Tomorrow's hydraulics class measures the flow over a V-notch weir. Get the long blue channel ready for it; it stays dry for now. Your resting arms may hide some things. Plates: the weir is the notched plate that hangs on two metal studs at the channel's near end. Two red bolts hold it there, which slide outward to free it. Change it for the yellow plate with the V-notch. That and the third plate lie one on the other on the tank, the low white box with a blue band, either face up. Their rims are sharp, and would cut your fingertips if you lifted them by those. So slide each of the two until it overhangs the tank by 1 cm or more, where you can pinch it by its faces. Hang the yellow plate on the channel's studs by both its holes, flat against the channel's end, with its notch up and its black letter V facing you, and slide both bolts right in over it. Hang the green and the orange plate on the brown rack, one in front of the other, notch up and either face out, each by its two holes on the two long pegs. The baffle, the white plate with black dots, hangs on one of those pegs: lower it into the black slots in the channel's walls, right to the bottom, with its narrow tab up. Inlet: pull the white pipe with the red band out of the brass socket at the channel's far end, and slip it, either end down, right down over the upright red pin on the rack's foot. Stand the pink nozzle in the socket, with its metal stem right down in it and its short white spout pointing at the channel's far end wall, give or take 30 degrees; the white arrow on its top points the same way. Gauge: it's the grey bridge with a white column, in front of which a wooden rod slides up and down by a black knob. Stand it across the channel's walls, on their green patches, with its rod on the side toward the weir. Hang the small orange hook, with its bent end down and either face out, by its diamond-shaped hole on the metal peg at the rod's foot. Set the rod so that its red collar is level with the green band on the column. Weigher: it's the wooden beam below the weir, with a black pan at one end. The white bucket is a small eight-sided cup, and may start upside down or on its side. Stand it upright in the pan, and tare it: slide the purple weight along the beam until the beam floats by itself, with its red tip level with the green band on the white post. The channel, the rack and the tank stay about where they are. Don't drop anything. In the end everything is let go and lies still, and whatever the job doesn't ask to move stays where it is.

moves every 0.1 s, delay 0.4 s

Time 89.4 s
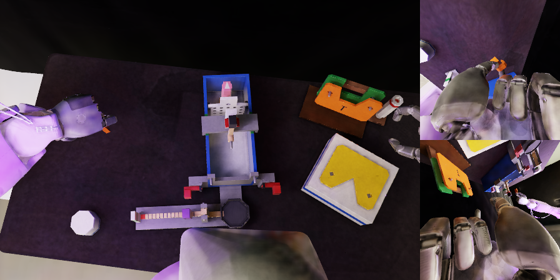C574 R599694309447580529481522404037e633659195 L440717322498592540584480550007e397626240

R436502511491493521500 L560476498502502489495
R435502511491492521500 L560477498502502489495
R435501510491492521500 L559477499502502489495
R435502510491493521500 L560476499502502489495
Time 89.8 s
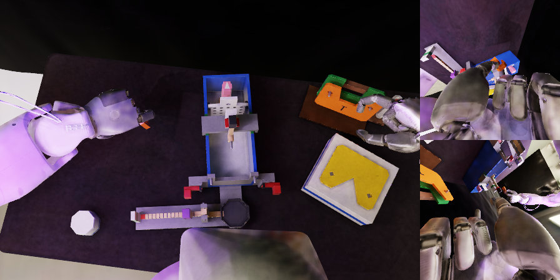C574 R577695315426567510490504401037e631655212 L465706321514589542581465547007e400623242

R435502510491493521500 L560477498502502489495
R439500499491493522500e476528530 L560477498502502489495
R442498489491494522500e480533519 L560477498502502489495
R468499492495497512500 L535487498501501494495
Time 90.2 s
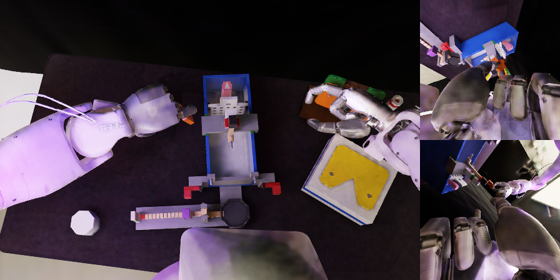C574 R550695321408539494502490401037e624657229 L491696320530585544575451544007e407621249

R491500497499499503500 L509498499
hold
hold
hold
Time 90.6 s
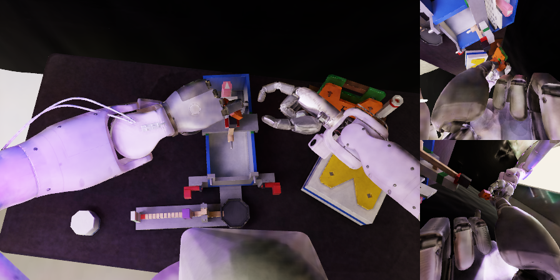C574 R528695320402512484514482403037e617665240 L512687318542579545568440541007e414620255

hold
R491500500501496499500
R481501499502493498500
R480501497502495499500
R485501496e495511502
R487502496e498513499
R488503497
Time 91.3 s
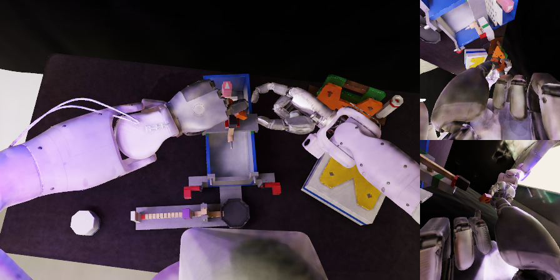C574 R525695320403513479518484403037e615667242 L513687318542579545568440541007e415620256

R492501498
R498500499
hold
hold
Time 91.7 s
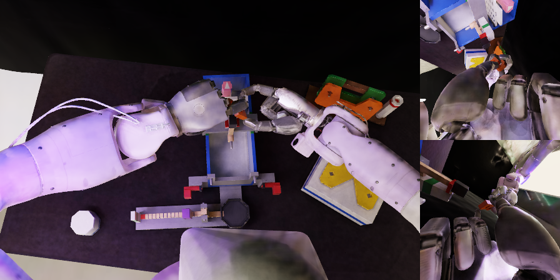C574 R519695319403514478520485403037e613669244 L512687318542579545568440541007e415620256

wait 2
R500500500500500500475
R499500500500500500475
R499500500500500500489
R500501500500500500492
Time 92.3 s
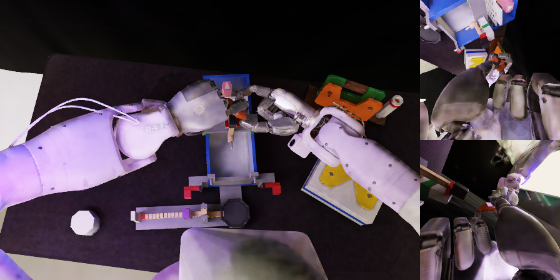C574 R518695319403514478520484403038e612670244 L512687318542579545568440541007e415620256

R500501500500500500492
R500500500500500500492
L500499500500501500519
L500499500500500500519
